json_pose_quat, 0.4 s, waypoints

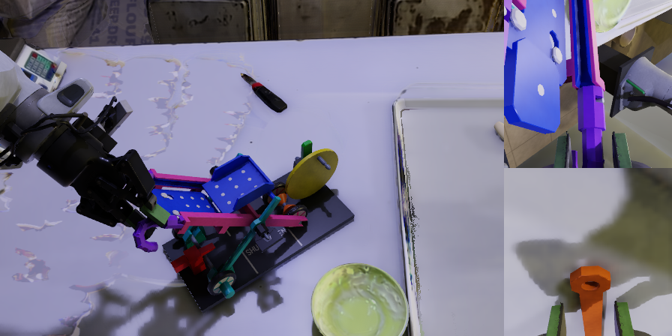R 483 -461 18, -29 41 -86, -82 -57 1, 36. L 353 236 271, -30 -70 -65, 12 -70 70, 31. Camera -8 13 846, 62 13 -78, 9 -99 -9
{"right": {"position": [0.483, -0.461, 0.018], "rotation": [0.118, -0.853, 0.451, 0.233], "gripper": 0.036}, "left": {"position": [0.353, 0.236, 0.271], "rotation": [0.386, 0.908, -0.005, -0.162], "gripper": 0.031}}

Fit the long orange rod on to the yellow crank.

{"right": {"gripper": 0.033}, "left": {"position": [0.354, 0.237, 0.272], "rotation": [0.385, 0.909, -0.006, -0.161], "gripper": 0.027}}
